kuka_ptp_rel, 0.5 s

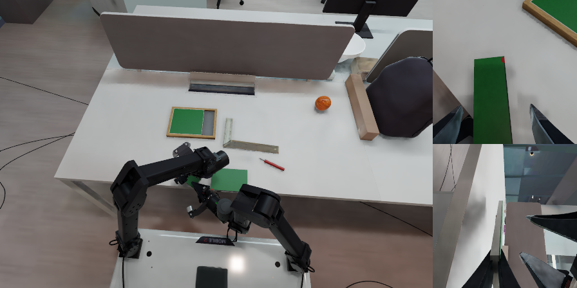R joints 64 129 35 91 14 -92, 247 98 47, 65 76 -7, 3 6 100, 9. L joints -48 108 81 -68 -42 -96, 306 134 93, 42 50 -76, 73 -68 -4, 73. Camera -101 -7 934, 53 3 -85, 7 -100 1

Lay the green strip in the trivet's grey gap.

R: PTP_REL {A1 -0.09, A2 0.08, A3 -0.11, A4 0.10, A5 -0.27, A6 -0.28}
R: GRIP(0.0)
L: PTP_REL {A1 -0.76, A2 0.52, A3 -5.31, A4 4.52, A5 -0.41, A6 -2.21}
L: GRIP(73.7)
